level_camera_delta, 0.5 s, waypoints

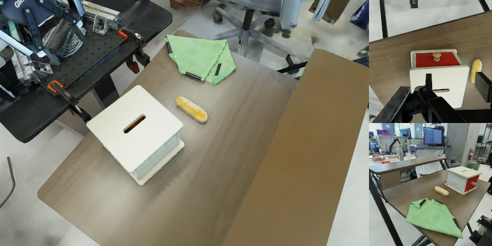R -212 324 316, 24 97 -9, 67 -10 73, 60. Camera 558, 0 89 45, 100 0 0

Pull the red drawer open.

R510575492478504489499
